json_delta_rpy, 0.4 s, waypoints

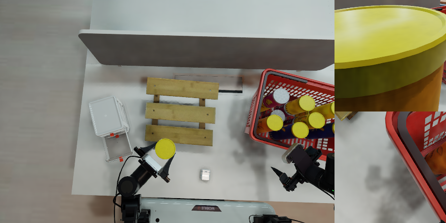R 295 -220 323, 35 35 -87, 70 -71 -1, 87. L 320 202 309, 75 -66 -8, -66 -75 1, 67. Camera 315 193 1079, 19 1 -98, 4 -100 -1

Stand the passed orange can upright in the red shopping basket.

{"right": {"position": {"x": -44.5, "y": 73.1, "z": 5.9}, "rotation": {"roll": 4.1, "pitch": -3.6, "yaw": 27.6}}, "left": {"position": {"x": -71.7, "y": -110.1, "z": -18.8}, "rotation": {"roll": 3.2, "pitch": 1.6, "yaw": -25.8}, "grip": 0.29}}
